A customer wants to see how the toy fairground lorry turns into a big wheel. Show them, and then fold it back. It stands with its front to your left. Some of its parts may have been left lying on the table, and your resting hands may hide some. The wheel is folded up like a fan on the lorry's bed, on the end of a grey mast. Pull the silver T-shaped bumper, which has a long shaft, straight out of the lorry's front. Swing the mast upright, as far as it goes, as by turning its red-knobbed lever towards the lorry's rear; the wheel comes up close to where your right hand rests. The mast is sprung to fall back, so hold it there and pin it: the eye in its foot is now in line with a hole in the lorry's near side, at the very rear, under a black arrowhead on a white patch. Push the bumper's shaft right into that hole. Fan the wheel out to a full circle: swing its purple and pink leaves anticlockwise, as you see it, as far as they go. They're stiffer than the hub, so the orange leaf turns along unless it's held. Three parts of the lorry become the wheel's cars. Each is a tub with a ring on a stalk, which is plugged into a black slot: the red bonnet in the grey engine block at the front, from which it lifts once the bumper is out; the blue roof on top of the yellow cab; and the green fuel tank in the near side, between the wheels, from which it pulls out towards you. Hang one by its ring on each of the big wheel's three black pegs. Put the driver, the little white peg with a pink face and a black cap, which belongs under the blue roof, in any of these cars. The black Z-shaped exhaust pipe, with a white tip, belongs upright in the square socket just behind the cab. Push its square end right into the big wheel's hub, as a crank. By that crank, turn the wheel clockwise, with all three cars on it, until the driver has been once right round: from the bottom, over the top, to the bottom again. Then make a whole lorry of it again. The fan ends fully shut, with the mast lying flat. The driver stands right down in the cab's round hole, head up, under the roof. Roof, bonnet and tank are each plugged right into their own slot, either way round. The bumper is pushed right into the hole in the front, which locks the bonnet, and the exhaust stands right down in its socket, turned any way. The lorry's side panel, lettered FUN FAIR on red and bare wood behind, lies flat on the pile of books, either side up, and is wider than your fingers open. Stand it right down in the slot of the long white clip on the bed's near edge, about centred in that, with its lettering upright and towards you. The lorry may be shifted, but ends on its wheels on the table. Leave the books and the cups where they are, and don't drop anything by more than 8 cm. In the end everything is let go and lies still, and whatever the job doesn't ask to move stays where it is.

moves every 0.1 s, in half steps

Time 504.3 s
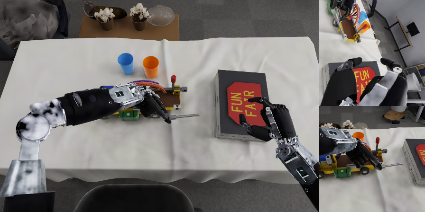C565 R565638313442536573531427561040e613629220 L507662316571553452492573568059e433607285

R491502521489500495500 L482478504e497466494
R491502521491500495500 L482478504e499462492
R491502523491498495500 L483476506
R491500523491498495500 L482474504502500500490
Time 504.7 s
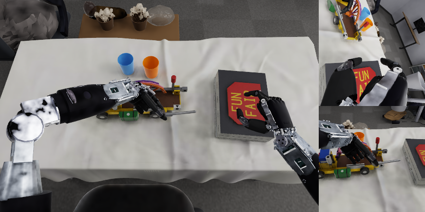C565 R563638318443543570528430566040e613629226 L504657317571553452492573568059e432602284

R492500517494500497500 L486482502
R490504515494500499493 L484484504
R488508518490500499493 L480484505502502500490e497476492
R487506520490500497500 L478480505e497472490
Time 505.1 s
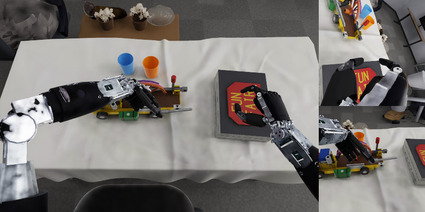C565 R562639322444548567527434570033e612629230 L500654318570553452493572569059e430599283

R485506520490500497500 L478478505
R485506520490498497500 L478478505502500500490
R485508522490498497500 L478480505
R485508522490500497500 L478480505502500502490
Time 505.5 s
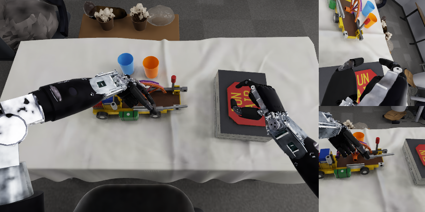C565 R559640326445555563525439575033e611631236 L496650319570554453493571570059e428595281

R488506514494500499500 L484486504
R486506514494500499491 L484488504502500500490
R484512516490500499491 L478486503
R482512519490498499500 L475484505504500499490e492478489
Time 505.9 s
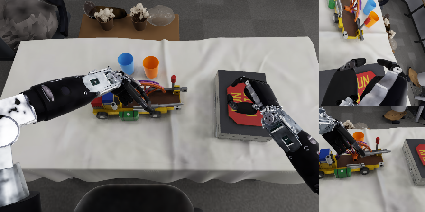C565 R557641330446559560525443578024e610632241 L492647320570554453493570571059e425593279

R482512519490500499500 L475484505e494478489
R480512519490500499500 L475484505504502501490
R480512519490498497500 L475486505
R480512519490500497500 L476484505
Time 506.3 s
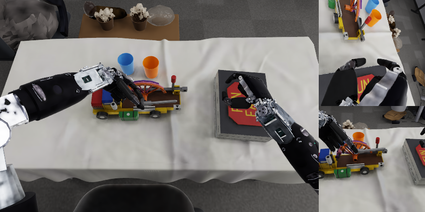C565 R553643334447564556524448582024e607633246 L487644321569556454493569572059e424590277

R485508512492500499500 L482488502502500500490
R485512510492498501491 L480490505
R484518514490500499491 L476492503504500501490
R478520515488500500500 L473490506
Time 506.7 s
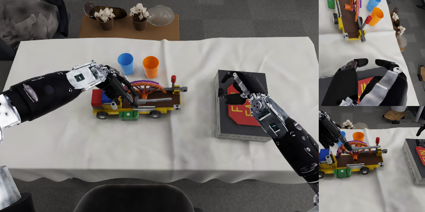C565 R551646337447568551524454585014e605634251 L483642322569557455493567574059e421589276

R478516515490500499500 L473490506504500499490
R480516515490500499500 L473490506504500499490
R480518515490498499500 L473490506504500501490
R478518515490498499500 L473490506504500501490
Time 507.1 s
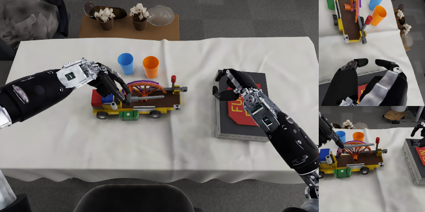C565 R547649340448571546523460589014e602635255 L477640323568559456493565576059e418588274

R484514512492500499500 L480492503
R483516510492500499494 L480494503504500499490
R481520511490500499494 L476496503
R479522511490500499500 L471496506504500499490
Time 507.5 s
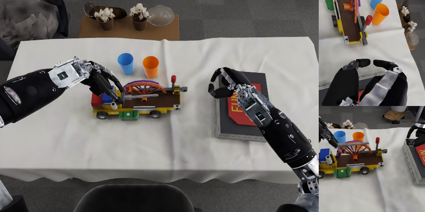C565 R544652343448574542524465591005e599636259 L472639323568560457493563577059e416587272

R479522511490500499500 L471496506506500501490
R479524511488500502500 L471494506
R479522511490500501500 L472494504504502499490
R479522511490500499500 L471496506504502501490
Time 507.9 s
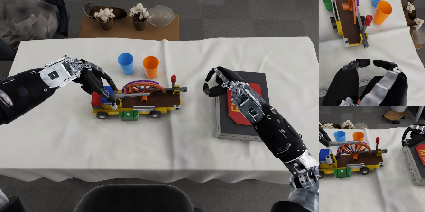C565 R541656345448577537524472593005e595638263 L466639324567561459493561579059e413587271

R483518506492500499500 L478496505
R484518504492500501496 L480498505504498499490e481508494
R482524504492500501500 L475500505506500499490e479510493
R481528507490500499500 L471502506504500499490
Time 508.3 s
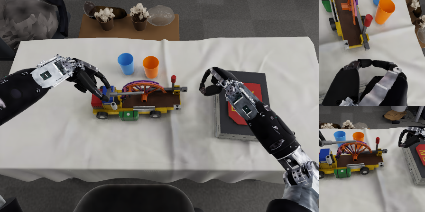C565 R538660347448579533525477594000e592639265 L462638325567563461493558581059e411588270

R480528505490500499500 L471500506504500501490
R482526504490500501500 L470502504506500501490
R482528504490500501500 L470502504
R481526507490500501500 L471502506504500501490
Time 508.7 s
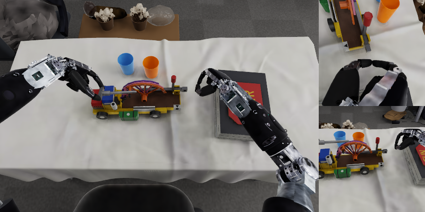C565 R535665348448581528526484595000e589640268 L456639326566565462493555583059e408588268

R484520504494500499500 L478502505
R486522500494500501500 L478502503504500499490
R488528500492500501500 L472506504506500501490
R486530498492502501500 L469506506
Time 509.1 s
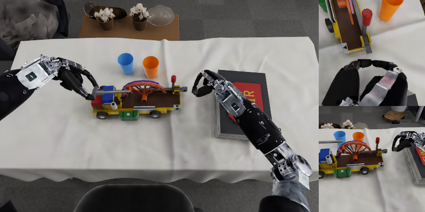C565 R533669349448582525527488596000e586642269 L451639327565567464493552585059e407589267

R486530498492502501500 L471506506504500501490
R486532498492500501500 L471506506506500501490e483514492
R486532500492500501500 L470506504506500501490e481514492
R486530498492500501500 L472508504
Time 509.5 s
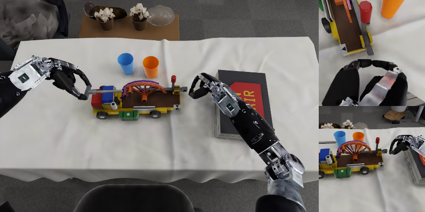C565 R531675349447582521528493596000e583644270 L445640328564569467493549587059e404590266

R488522498 L480504503504500499490
R492520497496500501500 L478506503
R493524495496502501500 L475510505506500501490
R493528493496502503500 L473512506506500501490
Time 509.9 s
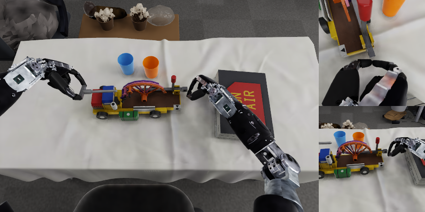C565 R530678349447582520529495596000e582645271 L440642329564570469493545589059e403591265

R493530493494502503500 L472510504506500501490
R493528493494502501500 L470510504
R493526493494502501500 L471512506506500501490
R495526493 L473512506506500501490
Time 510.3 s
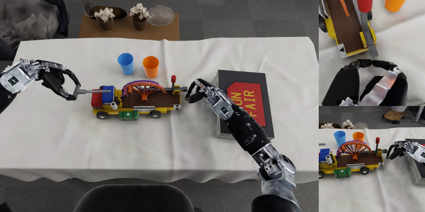C565 R529683348446582518530499595000e580647270 L435644330563572472493542591059e401593265

R495522495 L478508503
R493514495498500502500 L478510503504498499490
R493510495 L476514503506500501490
R494508497 L472516504506500501490
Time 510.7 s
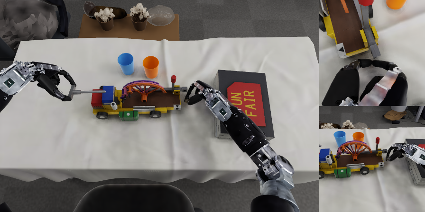C565 R529685348446582518531500595000e579648270 L430646331563573474493538592059e400594264

R492508497 L475514505506500501490
R492508497498500500500 L473514506506500501490
R492506497 L472514504506500501490
R494506497 L472516504506500501490
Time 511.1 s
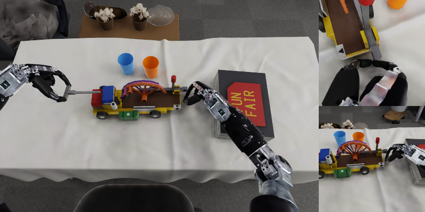C565 R528686347446582518531500595000e579649270 L425649332562575477494534594059e399596264

R494506497 L480512503
R494506497 L482514502504498501490
R492504497 L478516505506500501490e490518497
R490504497 L474520503506500499490e490520499
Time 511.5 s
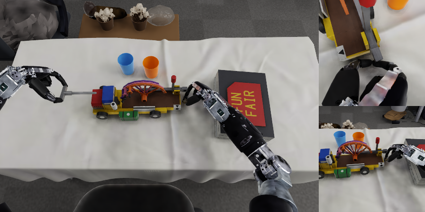C565 R527687347445582517531500595000e578649270 L421652333561576480494530595059e398598264

R490504497 L476520503506498499490
R490502497 L476520505506500501490
R490502497 L476518505506500501490
R490502497 L476520503506500501490
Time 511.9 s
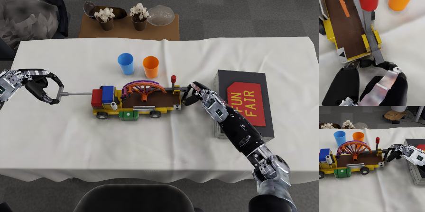C565 R526687347446582517531501595000e578649270 L417655334561577484494525597059e397600264

R492502497 L484514502
R494502499 L484518502504500499490
R496502499 L484522504506500499490
R496502497 L482526504506500501490
